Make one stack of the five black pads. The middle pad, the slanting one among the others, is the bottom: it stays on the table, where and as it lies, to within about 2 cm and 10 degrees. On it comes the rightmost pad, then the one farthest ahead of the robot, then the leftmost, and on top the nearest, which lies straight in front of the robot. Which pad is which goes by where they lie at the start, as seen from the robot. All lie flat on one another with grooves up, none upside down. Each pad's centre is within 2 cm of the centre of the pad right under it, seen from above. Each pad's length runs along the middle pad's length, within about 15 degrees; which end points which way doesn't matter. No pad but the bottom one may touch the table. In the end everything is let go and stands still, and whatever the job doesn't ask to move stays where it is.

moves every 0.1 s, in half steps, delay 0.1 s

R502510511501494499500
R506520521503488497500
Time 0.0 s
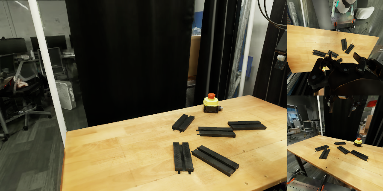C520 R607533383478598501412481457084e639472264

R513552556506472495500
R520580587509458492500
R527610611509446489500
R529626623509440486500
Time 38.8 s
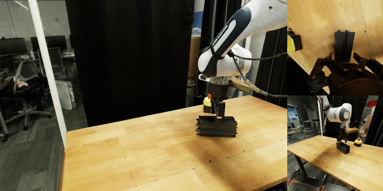C520 R578596432499600499487499401084e597469331

R510392493
R512414492
R510438491502504496500
R510470491500504494500
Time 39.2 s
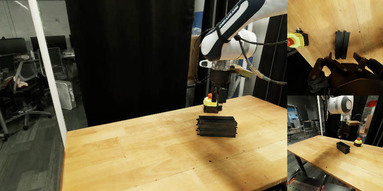C520 R578581433497600500488500401084e602466326

R509490492500504494500
R509500495500504494500
R509502495500504494500
R509502495500504494500
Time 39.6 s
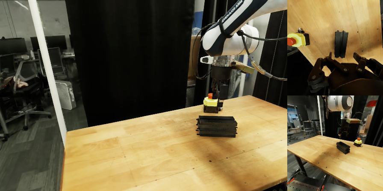C520 R578580432497600500488499401084e603466325

R507502496500504494500
R507500496500504494500
R503500497
hold
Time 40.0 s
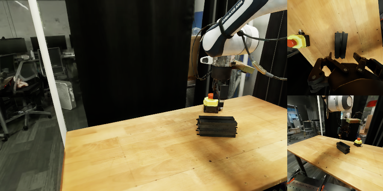C520 R579580432500600500486500401084e603466325

hold
hold
hold
hold
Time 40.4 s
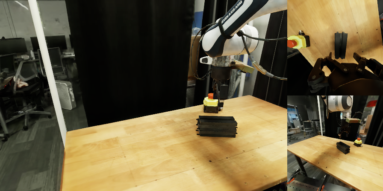C520 R579580432500600500486500401084e603466325

hold
hold
hold
hold
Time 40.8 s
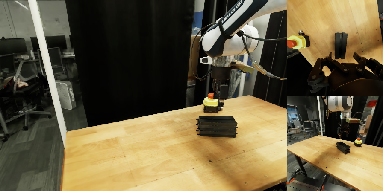C520 R579580432500600500486500401084e603466325

hold
hold
hold
hold
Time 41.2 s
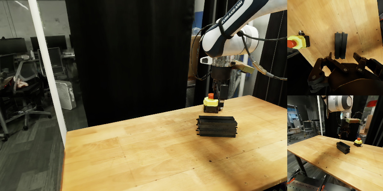C520 R579580432500600500486500401084e603466325

hold
hold
hold
hold
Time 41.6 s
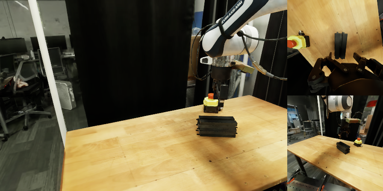C520 R579580432500600500486500401084e603466325

done
